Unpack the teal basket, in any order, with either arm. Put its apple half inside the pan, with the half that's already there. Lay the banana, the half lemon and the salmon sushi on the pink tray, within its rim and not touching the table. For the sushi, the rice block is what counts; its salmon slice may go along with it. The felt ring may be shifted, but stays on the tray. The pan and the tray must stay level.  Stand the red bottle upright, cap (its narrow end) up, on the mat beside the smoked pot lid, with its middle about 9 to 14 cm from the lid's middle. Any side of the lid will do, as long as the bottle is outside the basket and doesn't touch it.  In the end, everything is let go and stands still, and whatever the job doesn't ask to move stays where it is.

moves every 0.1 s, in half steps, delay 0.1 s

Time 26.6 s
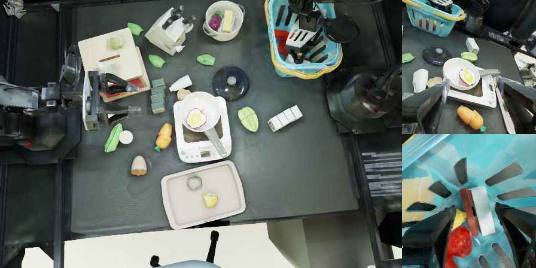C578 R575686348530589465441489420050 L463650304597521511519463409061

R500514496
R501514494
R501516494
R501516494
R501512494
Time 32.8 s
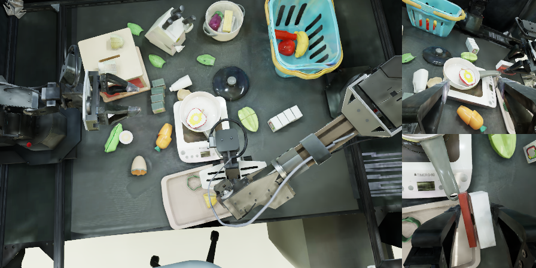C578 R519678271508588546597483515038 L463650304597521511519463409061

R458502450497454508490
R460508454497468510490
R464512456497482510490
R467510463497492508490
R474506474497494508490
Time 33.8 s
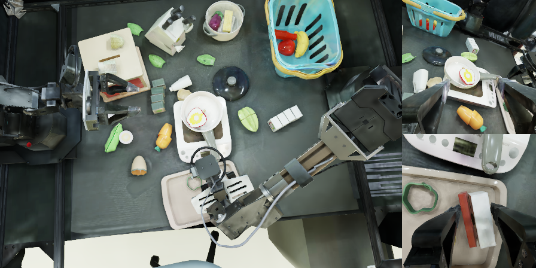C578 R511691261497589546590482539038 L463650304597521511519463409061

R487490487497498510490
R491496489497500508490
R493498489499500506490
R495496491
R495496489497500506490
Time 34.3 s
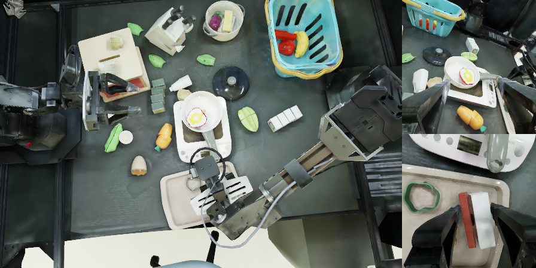C578 R510692261495589546590484540038 L463650304597521511519463409061

R495496491
R495496491
R495494491
R495496491
R495496491
R495496491
R495496491
R495494491
R495496491
R495496491
R495496491
R495496491497500506516
R495496491497500506516
R495494491497500506514
R495484491
R497484492
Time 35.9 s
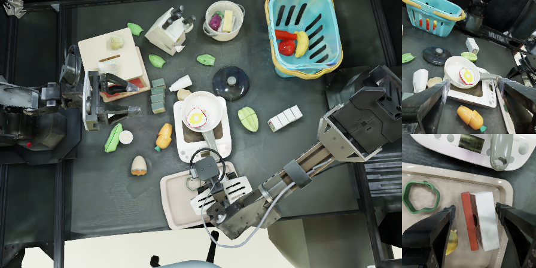C578 R510693260495589546591485539052 L463650304597521511519463409061

R497484494
R496486496
R496462502
R495438506
R497438516498498504500
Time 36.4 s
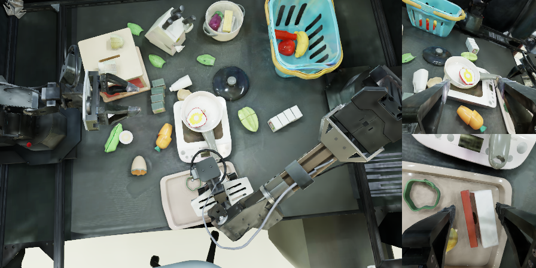C578 R510691260494589546591486539052 L463650304597521511519463409061

R495450528495496508500
R496472542493496509500
R495486556495496510500
R494492564495496510500
R496496564495494512500
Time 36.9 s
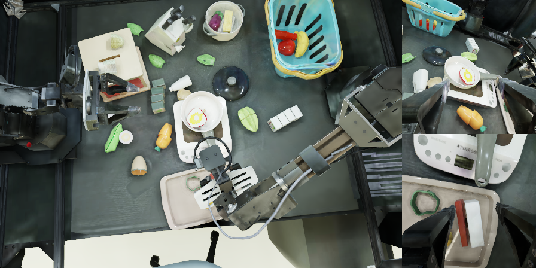C578 R510684267487590542590493543052 L463650304597521511519463409061

R503496556495494510500
R508496549495496508500
R507496533
R512500525
R516500520
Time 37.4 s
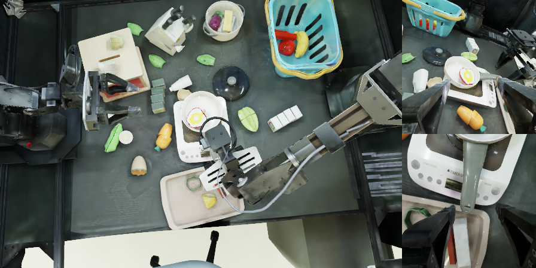C578 R511684275481590539589499546052 L463650304597521511519463409061

R518500518
R512500517
R513502513
R513500513
R515500513
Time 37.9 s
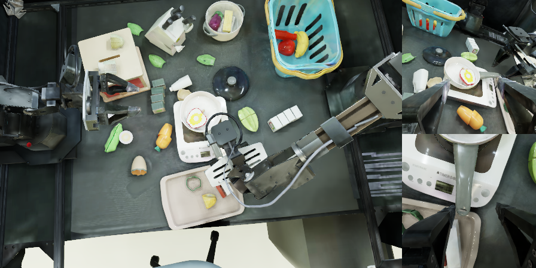C578 R515684277481590539589499546052 L463650304597521511519463409061

R515500513
R509502509
R505502509
R501502506
R501502506
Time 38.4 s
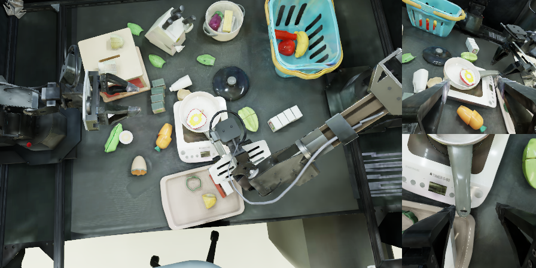C578 R517684278481590539589499546052 L463650304597521511519463409061

R501502506
R501502506
R500500504
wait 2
R498476500
R496452500
R496416502500494500500
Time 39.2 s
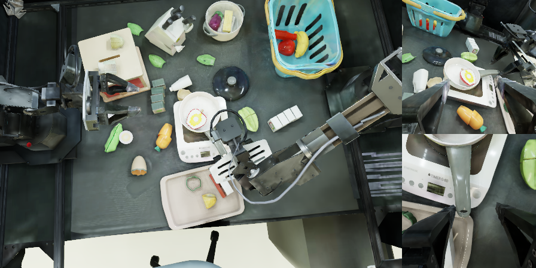C578 R517682279482590540589498546052 L463650304597521511519463409061

R496392504500488500500
R499380512502478498500
R504380518502472496500
R513396537502468496500
R521410554504466496500
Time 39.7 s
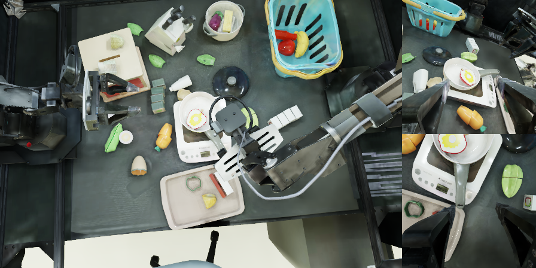C578 R519658282477590538579494561052 L463650304597521511519463409061

R528438569504470498495
R531460573506476497495
R525476559504482498500
R525486561504484498500
R528488565504482498500
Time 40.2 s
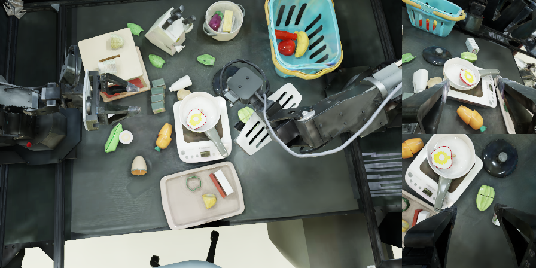C578 R525647296471589536566492575048 L463650304597521511519463409061

R526490565504484496500
R526494567504486496500
R528498567502486496500
R530498567502488498500
R530500569502486498500
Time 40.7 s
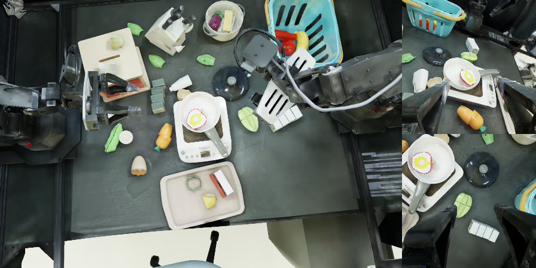C578 R531643310468588534557490581048 L463650304597521511519463409061

R530504569502484496500
R526504563502486496500
R526506563502486496500
R528506565502484496500
R518508548502488496500
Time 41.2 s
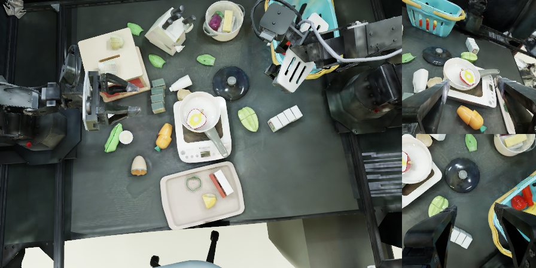C578 R539641325464587532547487587048 L463650304597521511519463409061

R516510548502490498495
R520514548502486496495
R523514560502484496500
R523518560500486496500
R519522554500486498500
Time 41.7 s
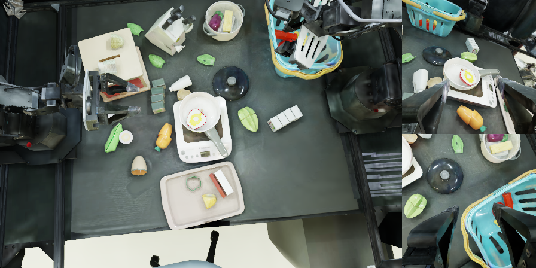C578 R545641338460586531537484592044 L463650304597521511519463409061

R517526552500486498500
R516530550500486498500
R514532547498488498500
R516542550496494498500
R515546552
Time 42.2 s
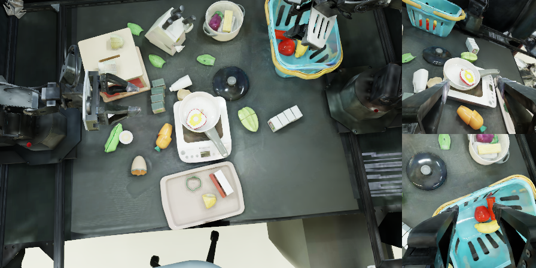C578 R551645351457586529526481595044 L463650304597521511519463409061

R517558554
R517568554
R509554537494502497500
R507560533494502497500
R507570533494500497500
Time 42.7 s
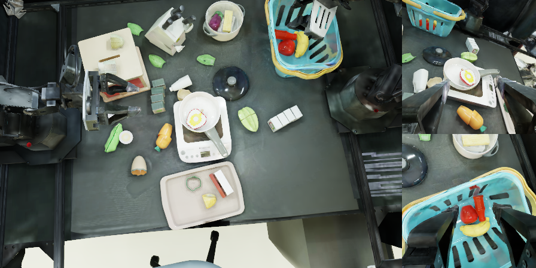C578 R555653360457585530527481594044 L463650304597521511519463409061

R511574537494502497500
R512578541494504499500
R511578537492502499500
R511572535492502499500
R508556525492504499500
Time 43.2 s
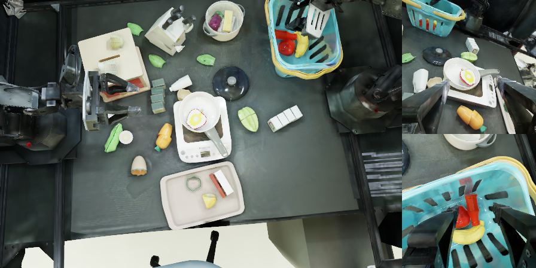C578 R559667369457585529525480595044 L463650304597521511519463409061

R505552516494504497500
R501550510494502497500
R501548508494502497500
R503542508494504499500
R501538508494502499500
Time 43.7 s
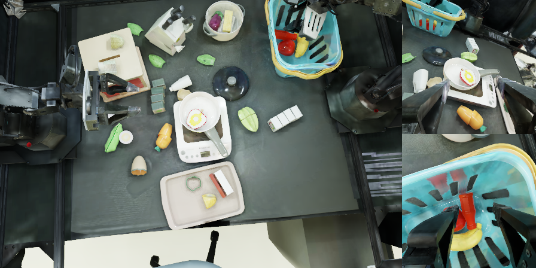C578 R560673372457585530526480595044 L463650304597521511519463409061

R500536504492502499500
R500536502492504497500
R500536500494504497500
R500534500494502497500
R498528498494502497500
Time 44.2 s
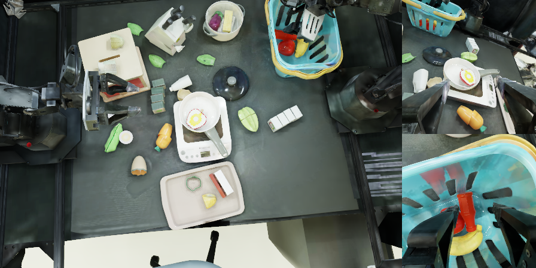C578 R560677373457585530526481595044 L463650304597521511519463409061

R498522498494502499500
R500522498494502497500
R500520498492502497500
R498520498494502497500
R498512498
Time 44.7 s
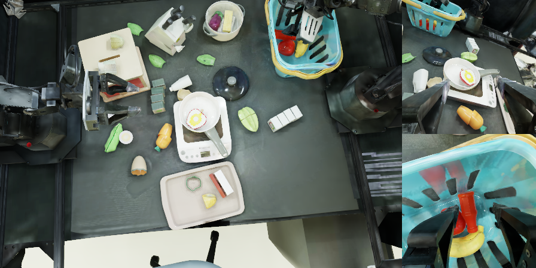C578 R561679372457586528526482595044 L463650304597521511519463409061

R498506500
hold
hold
hold
hold
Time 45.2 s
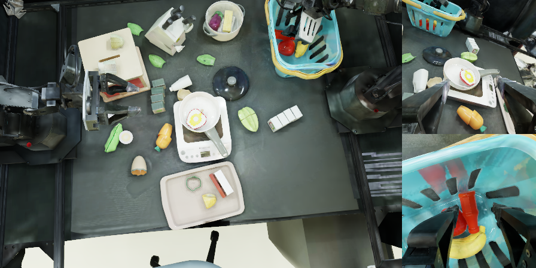C578 R561680373458586528527483595044 L463650304597521511519463409061

hold
R500520498499502506500
R502538496501504510500
R502548498501506510500
R502544500499508508500
R502528502497506506500
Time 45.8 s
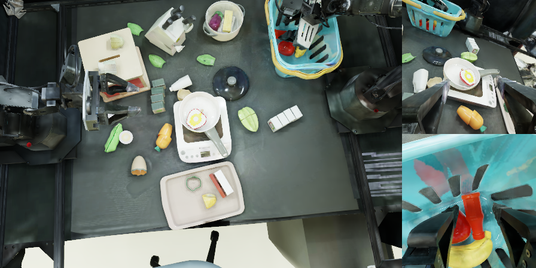C578 R560686372454584529528483594044 L463650304597521511519463409061

R502526500498506504500
R500524502
R500524500
R498520500
R498518500
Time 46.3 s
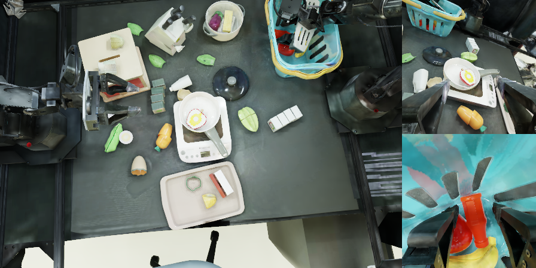C578 R559691373453583530531483594044 L463650304597521511519463409061

R498518500
R498514498
R503508494498500500494
R507502495498500500494
R505500494500498500490
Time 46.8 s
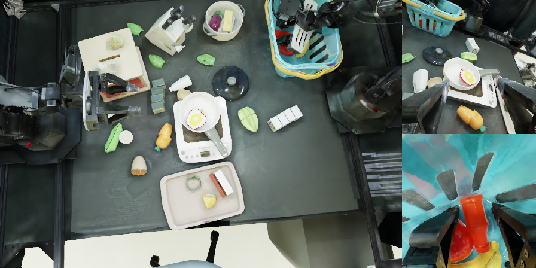C578 R559693374454583530532484593039 L463650304597521511519463409061

R505500494500498500493
R502498496500498500490
R502498496500498500493
R502500496500498500469
R502498496500498500470
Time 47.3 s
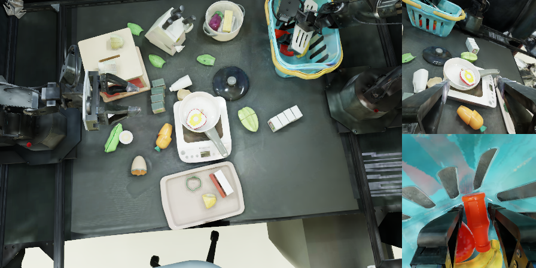C578 R560694373454583530532484593030 L463650304597521511519463409061

R500498498500498500471
R502498498500498500472
R500498500500500502472
hold
hold
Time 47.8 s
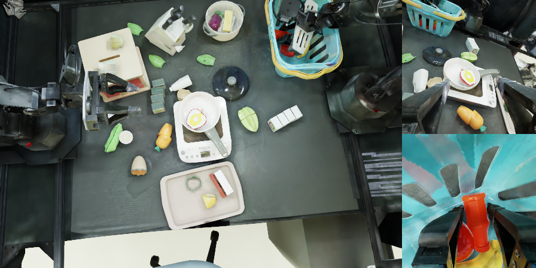C578 R560694373453583529531484594029 L463650304597521511519463409061

hold
hold
R502478502
R503458506
R501434508
R499418514506494497490
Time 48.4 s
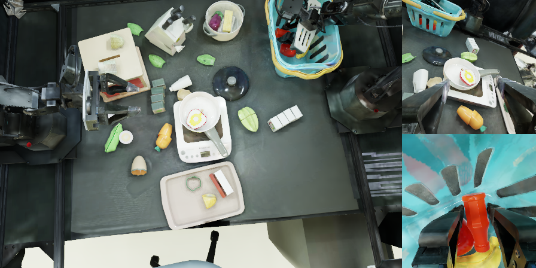C578 R561690372453584528534487593029 L463650304597521511519463409061

R495416512507488493490
R493418511505484488490
R491430507500478480490
R487438507496474476490
R486444505497470472490
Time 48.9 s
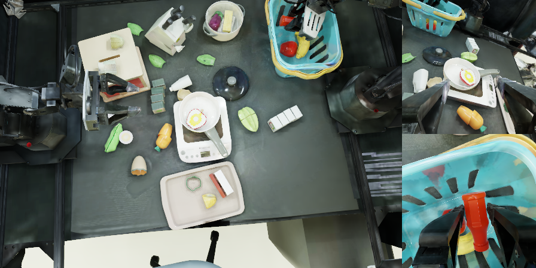C578 R561675372458588523524486596029 L463650304597521511519463409061

R482446502497468470490
R480448500495470467490
R480450500495470467490
R478452500497470468490
R478454500499468468490
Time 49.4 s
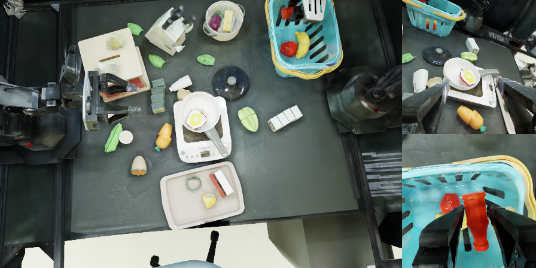C578 R560665371477597511498488599029 L463650304597521511519463409061

R474456496501468466490
R470458495503468466490
R463464493503468466490
R461470490505468466490
R455474488507468467490
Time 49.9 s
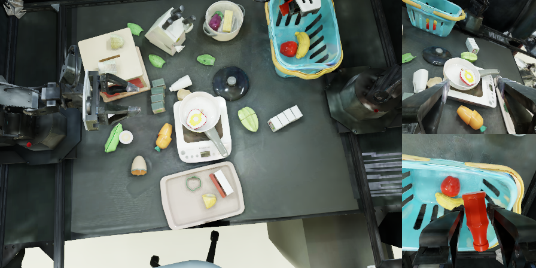C578 R556657369504600508472493596029 L463650304597521511519463409061

R451476485509468467490
R449478485509468467490
R447480485511468469490
R451484487513468469490
R455488488515468469490
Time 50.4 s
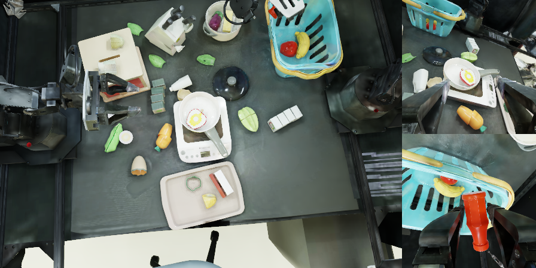C578 R547653366527595518450498586028 L463650304597521511519463409061

R459492490517470469490
R461494488519470470490
R461504488519472472490
R459510488518474476490
R461536488511482485490
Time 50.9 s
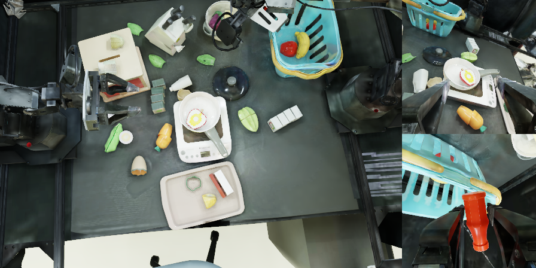C578 R542654364542584534435502576028 L463650304597521511519463409061

R463558489507490495490
R467564491
R480572494
R488578495
R492584495
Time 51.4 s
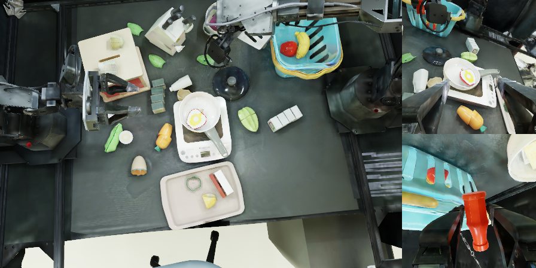C578 R537667362544581539432502573028 L463650304597521511519463409061

R494558495
R494554495
R494554495
R494556495
R494540495
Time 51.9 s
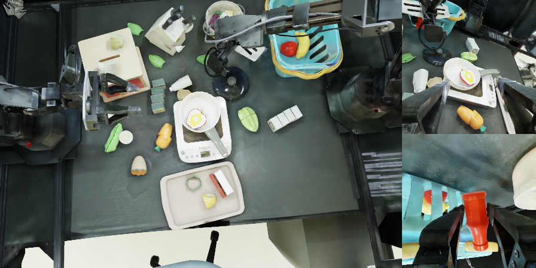C578 R537681362544581538432502573028 L463650304597521511519463409061

R496534498
R496528498
R496528498
R496524498
R496516498
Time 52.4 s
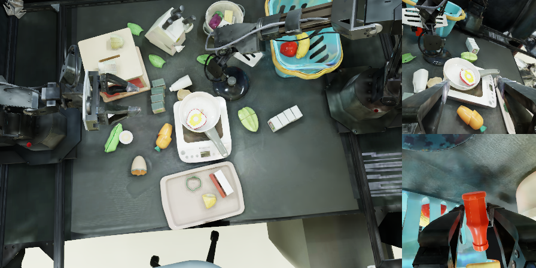C578 R537689362544581539432502573028 L463650304597521511519463409061

R496512498
R498514498
R498518498
R498518500
R498512500
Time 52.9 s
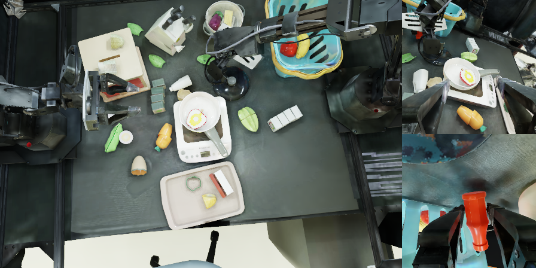C578 R537692362544581539432502573028 L463650304597521511519463409061

R498504500
R498506500
R496506498
R496504498
R498504498
R498504500
R498506498
R498504498
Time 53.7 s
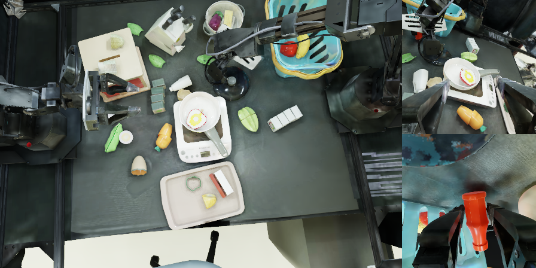C578 R537692363544581540431502572028 L463650304597521511519463409061

R498504498
R498504498
R498504498
R498504498
R498504498
R496506496498500500509
R493510493
R489510491
R487510489
R485506489
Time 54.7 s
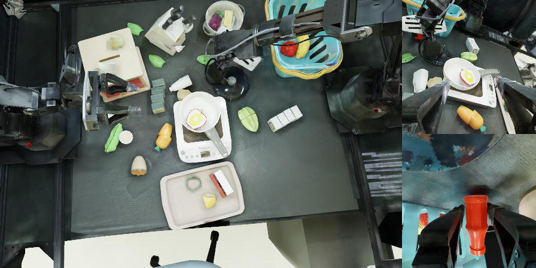C578 R537693362544580540431503572028 L463650304597521511519463409061

R485500489
R483500488
R481502486
R483498486
R485496489
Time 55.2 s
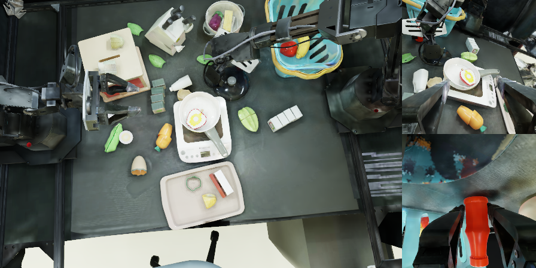C578 R536695361545580539431503572028 L463650304597521511519463409061

R487494491
R487494493
R487494493
R487494493
R490494497
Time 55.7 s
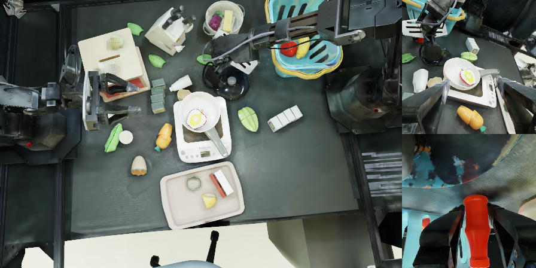C578 R535695360544581539431503572028 L463650304597521511519463409061

R496494500
R498496502
R498496502
hold
hold
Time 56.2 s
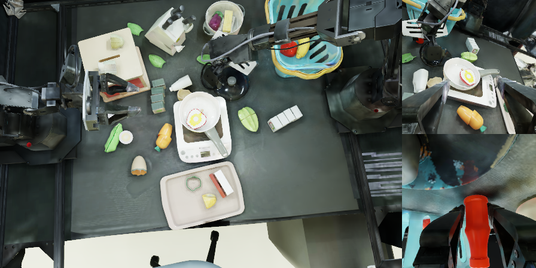C578 R534695360544581539431503572028 L463650304597521511519463409061

hold
R500498500502500502521
R500498502502500502521
R500498500500500502513
hold
hold
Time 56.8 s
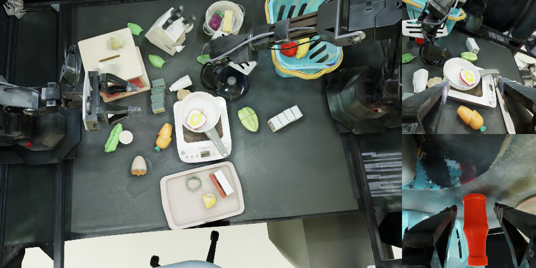C578 R534695360543581539431502572048 L463650304597521511519463409061

R504498500
hold
R502474498493500505500
R502450498489500513500
R500422500482500520507
R502412504478502522507
